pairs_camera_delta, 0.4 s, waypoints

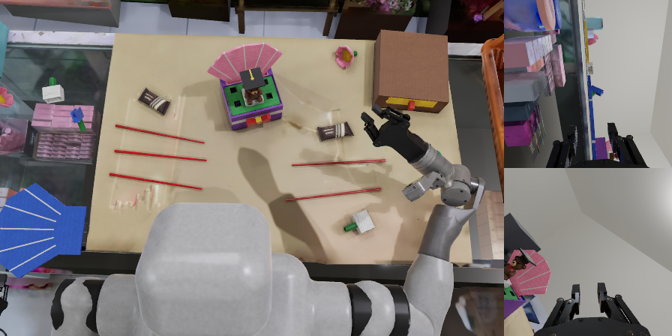R 241 -109 880, -78 -58 -25, 57 -47 -68, 22. L -594 257 1013, 2 -95 31, -1 -31 -95, 40. Camera 1040, -1 -31 -95

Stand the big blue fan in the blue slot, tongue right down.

R: position x=+0 y=+0 z=+0 rotation rx=-0.1 ry=+0.1 rz=+0.0 grip=+1 | L: position x=+0 y=-50 z=+15 rotation rx=+0.2 ry=+0.0 rz=+0.3 grip=-16
